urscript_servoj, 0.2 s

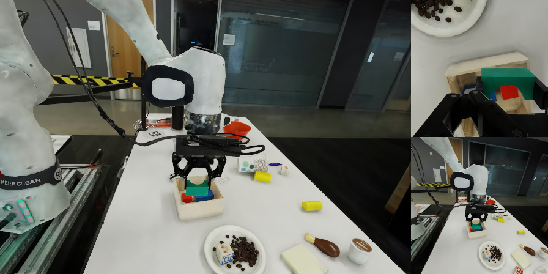R joints 4 -4 -12 -150 -2 148 -92, 428 -59 116, 0 -1 -100, -100 6 0, 60. Camera 351 -505 463, 18 90 -40, 98 -16 9
servoj([0.0739, -0.0654, -0.2109, -2.6246, -0.0411, 2.5855, -1.6013])
rq_move(84)

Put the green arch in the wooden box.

servoj([0.0911, -0.0191, -0.2059, -2.5890, 0.0077, 2.5877, -1.7167])
rq_move(198)
